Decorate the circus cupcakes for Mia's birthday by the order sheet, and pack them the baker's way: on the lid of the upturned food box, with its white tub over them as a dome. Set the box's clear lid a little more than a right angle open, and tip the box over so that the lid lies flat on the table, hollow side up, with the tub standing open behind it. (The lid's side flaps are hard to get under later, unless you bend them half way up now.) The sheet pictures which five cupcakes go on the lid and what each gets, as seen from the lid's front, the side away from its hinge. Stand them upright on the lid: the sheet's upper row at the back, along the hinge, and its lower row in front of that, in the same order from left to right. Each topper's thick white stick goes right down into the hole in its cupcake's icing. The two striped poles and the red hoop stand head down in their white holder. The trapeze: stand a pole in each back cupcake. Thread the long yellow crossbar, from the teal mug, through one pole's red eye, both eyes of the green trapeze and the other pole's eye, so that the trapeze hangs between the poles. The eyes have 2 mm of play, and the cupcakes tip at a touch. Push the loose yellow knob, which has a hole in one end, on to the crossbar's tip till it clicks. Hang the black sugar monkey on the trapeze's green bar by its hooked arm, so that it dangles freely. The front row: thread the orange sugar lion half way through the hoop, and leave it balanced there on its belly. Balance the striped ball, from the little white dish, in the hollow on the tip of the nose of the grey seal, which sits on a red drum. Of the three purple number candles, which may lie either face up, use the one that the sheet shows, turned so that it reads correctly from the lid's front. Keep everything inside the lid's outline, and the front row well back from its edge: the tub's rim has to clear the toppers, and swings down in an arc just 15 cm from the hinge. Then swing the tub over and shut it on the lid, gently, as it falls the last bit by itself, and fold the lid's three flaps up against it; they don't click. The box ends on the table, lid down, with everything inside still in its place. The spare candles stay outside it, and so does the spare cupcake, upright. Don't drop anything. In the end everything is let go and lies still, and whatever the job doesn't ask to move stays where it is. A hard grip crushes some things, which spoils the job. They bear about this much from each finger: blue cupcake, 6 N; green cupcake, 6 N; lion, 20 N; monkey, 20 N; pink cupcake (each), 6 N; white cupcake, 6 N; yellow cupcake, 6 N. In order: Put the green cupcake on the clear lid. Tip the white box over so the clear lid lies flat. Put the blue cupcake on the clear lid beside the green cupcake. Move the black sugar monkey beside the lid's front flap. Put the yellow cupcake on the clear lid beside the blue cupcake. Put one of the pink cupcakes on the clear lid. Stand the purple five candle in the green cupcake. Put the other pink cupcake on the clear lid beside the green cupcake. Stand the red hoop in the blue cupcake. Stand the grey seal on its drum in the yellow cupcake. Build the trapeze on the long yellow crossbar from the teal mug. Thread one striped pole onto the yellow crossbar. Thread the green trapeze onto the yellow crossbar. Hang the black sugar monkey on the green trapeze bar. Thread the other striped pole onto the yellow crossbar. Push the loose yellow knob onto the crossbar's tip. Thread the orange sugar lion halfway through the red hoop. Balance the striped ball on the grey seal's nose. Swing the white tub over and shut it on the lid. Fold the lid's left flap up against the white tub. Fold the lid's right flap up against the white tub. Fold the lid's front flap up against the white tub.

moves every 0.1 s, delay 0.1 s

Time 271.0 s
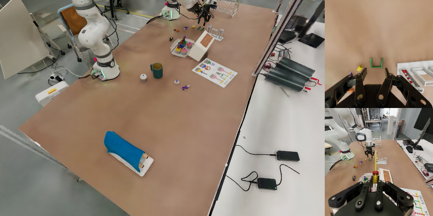C554 R553629531542563565584500445017e411554491 L587708646486598487571501430062e538554702

hold
hold
hold
L502501501
hold
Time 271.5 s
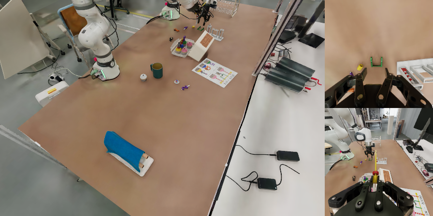C554 R553629531542563565584500445017e411554491 L586707646486598486571500429062e537554704

hold
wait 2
R500500500499501500490 L499510498501501500500
R500500500498501501490 L497517497
L496522496501502500500
R500500500499502502490 L498522497
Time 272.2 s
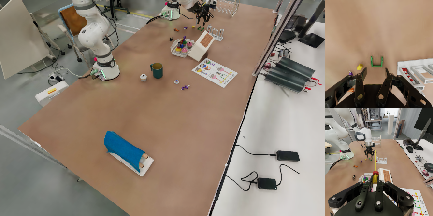C554 R553629531542564564584500446017e411554491 L585708646486598486571500430062e537554702

R500499501499503502490 L501521497
R501500502499503502490 L503518496
R501500502498503501490 L504515495
R502500502498503501490 L504514495
R502501500498502500490 L505514495
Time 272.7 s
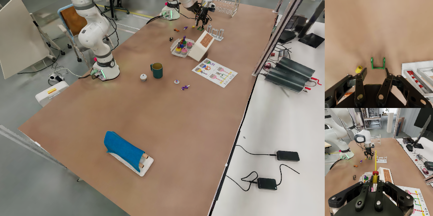C554 R553629531542566563583501444017e410554491 L584714645486598487571501429062e538556694

L505511496
L505511496
L505510496
L505508496
L505506496
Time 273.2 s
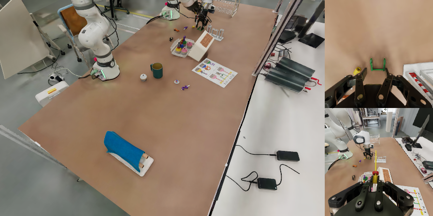C554 R553628531543567561582500443017e410554492 L583717645486598488571501429062e538557690

L505505497
L505504497
L505503497
L505503496
L504503497
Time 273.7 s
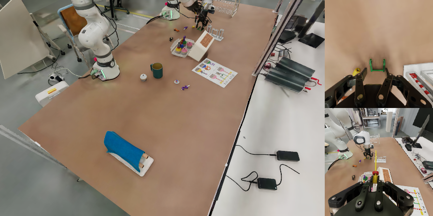C554 R553629531543567561582500443017e410554492 L584718645486598488570501429062e538558689

L503502498
L501502499
hold
hold
hold
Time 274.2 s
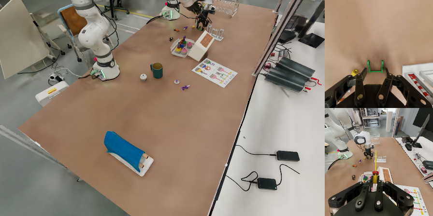C554 R553629531543567561582500443017e410554492 L585718644486598488570501428062e538559687

hold
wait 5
L499499500499500501460
L499499500499500501460
L499499500499500501460
L499499500500500501460
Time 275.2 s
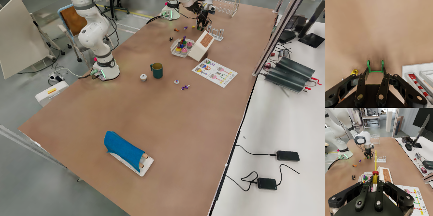C554 R553629531543567561582500443017e410554492 L585719644486598487570500428047e538559687

L499499500500500501460
L499499500500500501460
L499499500500500501460
hold
hold
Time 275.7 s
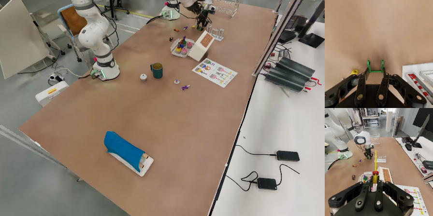C554 R553629531543567561582500443017e410554492 L585718644486598487570501428046e538559687

hold
hold
L500485501
L501470501
L500462495497504494490
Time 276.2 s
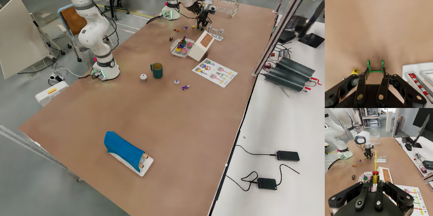C554 R553629531543567561582500443017e410554492 L585717644485598488569501427046e538558689

L496459490493508489490
L490461483490512485490
L488463480489513483490
L489462476489514481490
L490460472489514480490
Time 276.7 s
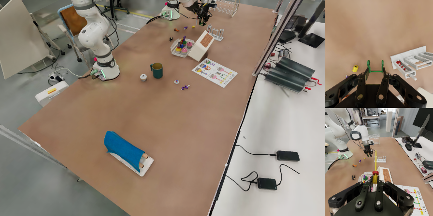C554 R553629531543567561582500443017e410554492 L587704640497599483556488418046e535553705

L491458469490514479490
L492457467490514479490
L493456465491514479490
L493456464492514479490
L493456462494514479490
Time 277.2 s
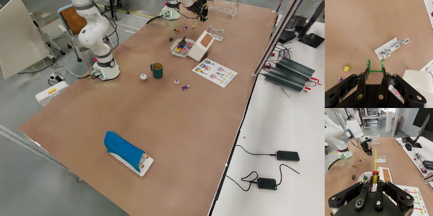C554 R553629531543567561582500443017e410554492 L586689628518594472532468411046e528552717

L493456460495514479490
L494456457495514478490
L494455454496513478490
L494456453496513478490
L493456451497513479490
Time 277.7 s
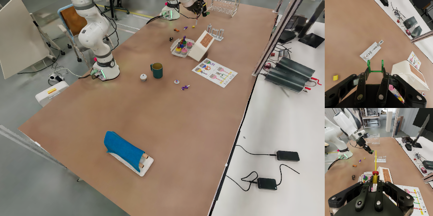C554 R553629531543567561582500443017e410554492 L586672615539585464503460408046e516552717

L492456450498513478490
L491457450498512478490
L490458450499512478490
L490459451500511478490e479506483
L489461452501510478490e483506485
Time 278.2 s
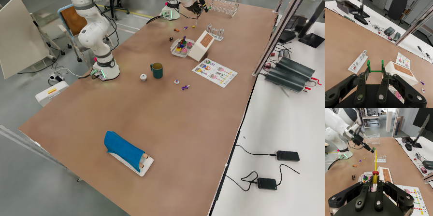C554 R553629531543567561582500443017e410554492 L585656599556571457475465410046e504554711

L489462452501509477490
L487465452501509478490
L487467453502509478490
L486470455502508478490
L485473456503508478490
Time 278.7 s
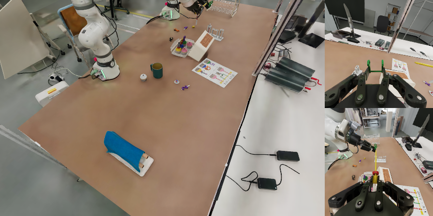C554 R553629531543567561582500443017e410554492 L584642584571553453455483412046e497556706

L484477458503507478490
L483480460504507478490
L484488470501505486490e507500488
L486495479499504494490e509498493
L489500486497502501490
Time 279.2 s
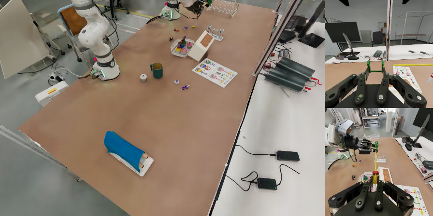C554 R553629531543567561582500443017e410554492 L582634574581533452448505415046e495558700

L492503489497502504490
L492505489497502505490
L490506489497502505490
L490506491497502505490
L493505493498501504490
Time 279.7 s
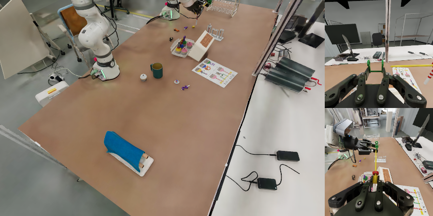C554 R553629531543567561582500443017e410554492 L581633572581532451447505415046e496558700

L497503497
L499501499
hold
hold
hold
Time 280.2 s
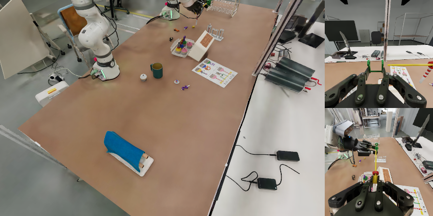C554 R553629531543567561582500443017e410554492 L580634570579534450446501416046e498557700

hold
hold
hold
hold
hold
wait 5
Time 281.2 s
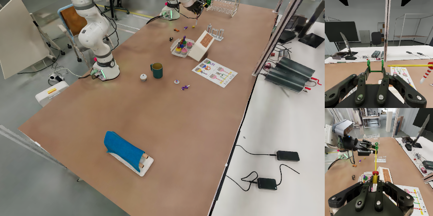C554 R553629531543567561582500443017e410554492 L580634570580533450446502416046e498557700

L499502501
L499502501
L497503499
L495504497
L495503497
L495503495
L495504494500499502490
L496503495
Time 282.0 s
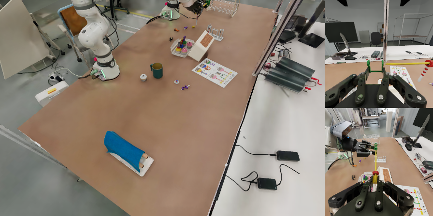C554 R553629531543567561582500443017e410554492 L578634570580533449445503416046e497557700

L498502495499499503490
L500501496499498503490
L501500496499498503490
L501500496499499503490
L500500495499499503490
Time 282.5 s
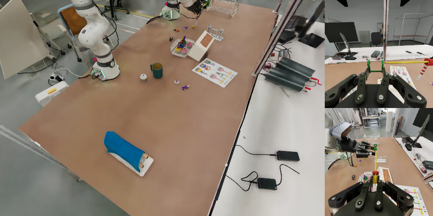C554 R553629531543567561582500443017e410554492 L577635569580533450446503416046e497557699

L501501496
L501501497
hold
hold
hold
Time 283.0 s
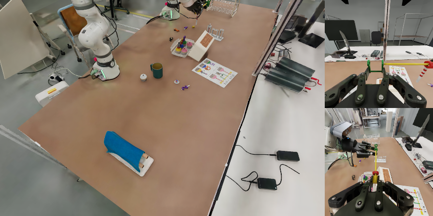C554 R553629531543567561582500443017e410554492 L577635568579534450447500415046e499557699

hold
hold
hold
hold
hold
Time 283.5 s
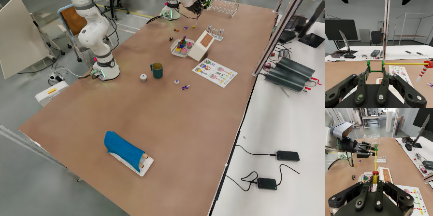C554 R553629531543567561582500443017e410554492 L577635568579535450446500416046e500556699

L500500501
L501501502
L501501502
L501501502
L499501500
L498501498
L497501497
L496501495
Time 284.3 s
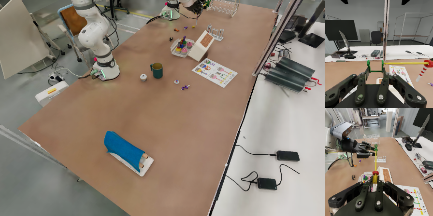C554 R553629531543567561582500443017e410554492 L577635568579534450446501416046e500557699

L496500493
L496499492
L495500490
L494500487
L492500485
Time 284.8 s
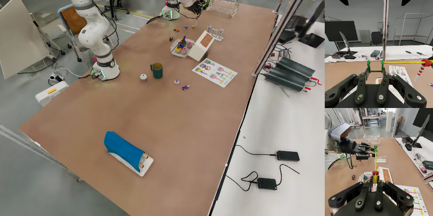C554 R553629531543567561582500443017e410554492 L575636566580533450447502415046e499557697

L491500483
L491500483
L491499483
L492499484
L493499486
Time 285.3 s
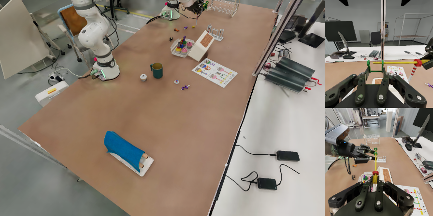C554 R553629531543567561582500443017e410554492 L572636561580533450447502415046e501557694

L494499488
L495499490
L495499490
L495499490
L496498492
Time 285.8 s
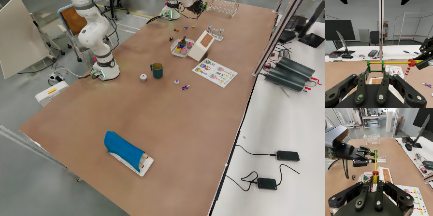C554 R553629531543567561582500443017e410554492 L570636557579535450446501416046e501558692

L498498494
L499498496
L500498497
L500499498
L500499498
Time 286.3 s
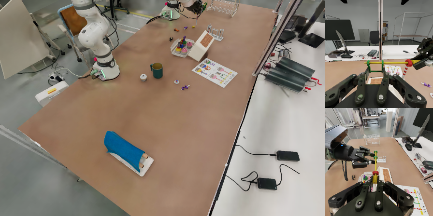C554 R553629531543567561582500443017e410554492 L569636556579535450446501416046e500559691

L500499498
hold
hold
hold
hold
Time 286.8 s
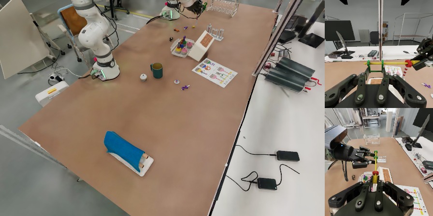C554 R553629531543567561582500443017e410554492 L569635555580534450447501415046e500559690

hold
hold
L495500492
L490500485
L488500481
L491500485
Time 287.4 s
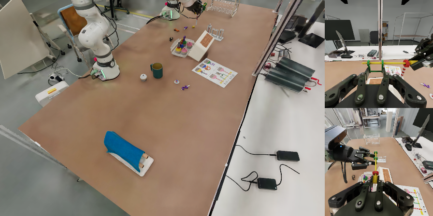C554 R553629531543567561582500443017e410554492 L567635554580535450447501415046e499560689

L492500486
L493500487
L494499488499501499490
L494499488
L494499489
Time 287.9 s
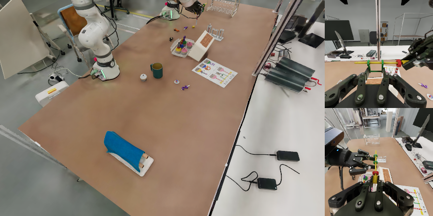C554 R553629531543567561582500443017e410554492 L564636549580534450447501415046e496562686

L494499489
L494499489
L496499491
L497499493
L499499496
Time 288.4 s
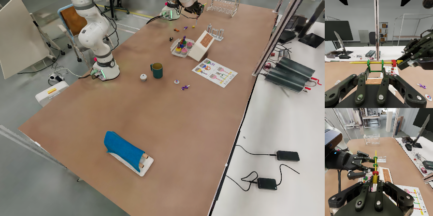C554 R553629531542567561582500443017e410554492 L562636546580533450447501415046e494564684

L499499497
L500499498
L499499498
hold
hold
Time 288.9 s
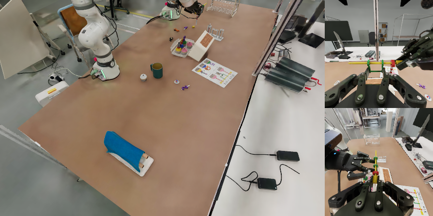C554 R553629531542567561582500443017e410554492 L562635545580533450447501415046e493564683

hold
hold
hold
L501500501500500500516
L501500501500500500516
L501500501500500500516
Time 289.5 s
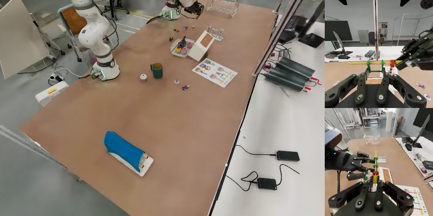C554 R553629531542567561582500443017e410554492 L562635545580533450446501416050e493564683

L500500501500500500509
hold
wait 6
L489495508
L477491516
L469491522504501500500
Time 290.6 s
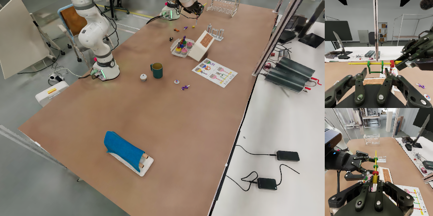C554 R553629531542567561582500443017e410554492 L561635545580533449446500416062e494564684

L466494527508502501500
L472505529516504503500
L479515531522505506500
L484525533525506507500
L484530534527508508500
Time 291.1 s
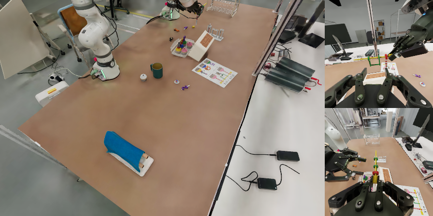C554 R553629531542567561582500443017e410554492 L550633551577538450442512420062e498559692

L481535535527510509500
L478539537528511509500
L476541537527512509500
L475542538526512509500
L480533530519509507500
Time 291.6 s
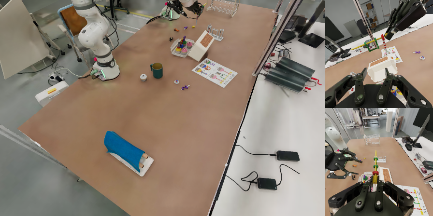C554 R553629531543567561582500443017e410554492 L544644561568559456431531434062e514554696

L480533530518509507500
L479534530518510506500
L481529527516509505500
L480531529516510505500e538502501
L480533530517511506500e538503500
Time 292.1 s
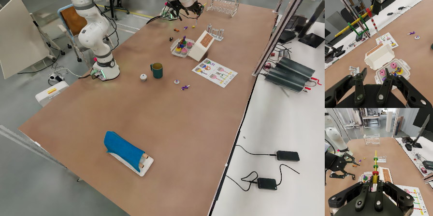C554 R553629531543567561582500443017e410554492 L538656570558572462421538451062e525554698

L481531528516510506500
L481534529516511507484
L481536530517512507484
L482532527515511506488
L481534527515512507500
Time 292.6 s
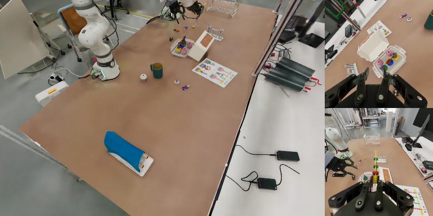C554 R553629531543567561582500443017e410554492 L533667579549582469414540470047e533554698

L480536527515514508500
L481533524513513507500
L480536525513514509500
L478537526513515509500
L480532522512513509500
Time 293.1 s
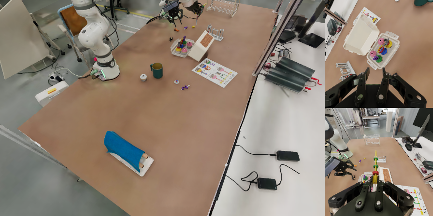C554 R553629531543567561582500443017e410554492 L528679588539589476408537490046e541556696

L479534523512515510500
L478537524513517511500
L481530520511514509500
L480533521511515510500
L480532520511516511500
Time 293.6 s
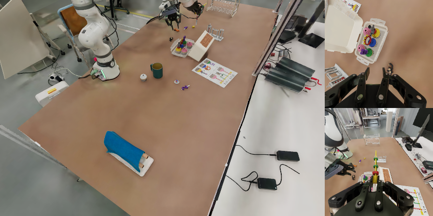C554 R553629531543567561582500443017e410554492 L523690596526595484405528511046e549560693

L483527516509514509500
L484526515509514510500
L485523512508514510500
L486521511507513509500
L487518509505511508500
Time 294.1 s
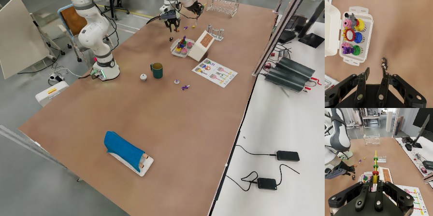C554 R553629531543567561582500443017e410554492 L519699601514599492406516529046e559565690

L488515508505510507500
L489513506504510506500
L490512505503510506500
L492512504503509505500
L492511504503509505500
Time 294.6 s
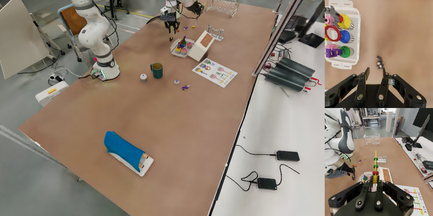C554 R553629531543567561582500443017e410554492 L516704604505600497409506540046e566570688

L493511503503509505500
L494508501502507504500
L495505500501504502500
L496503498
L498501497
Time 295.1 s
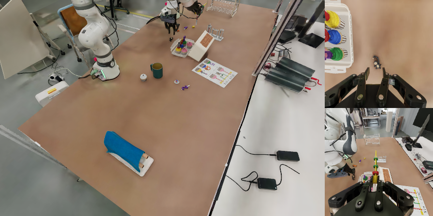C554 R553629531543567561582500443017e410554492 L515707606500600500411500546046e570574687

L499501497
L499501497
L500501497
L500501498
hold
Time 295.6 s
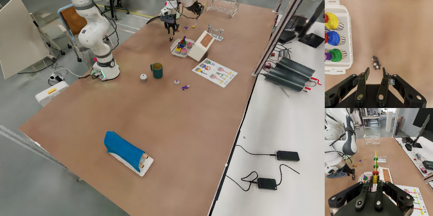C554 R553629531543567561582500443017e410554492 L514707605500600500412500547046e570574687

hold
L502500501
L502500501
hold
hold
